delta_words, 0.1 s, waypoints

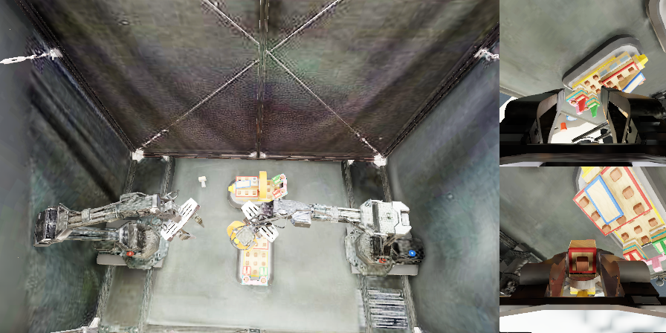R -3 1003 244, -40 91 -8, 67 23 -71, 30. L -187 992 235, 43 89 -13, 65 -20 73, 41. Camera 1228, 0 90 44, 100 0 0

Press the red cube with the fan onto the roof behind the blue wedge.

R right 4 down 8 near 16 tipaway 5 ccw 13 tipright 7 close 30 L left 32 down 16 near 6 tipaway 6 cw 13 tipleft 6 open 1
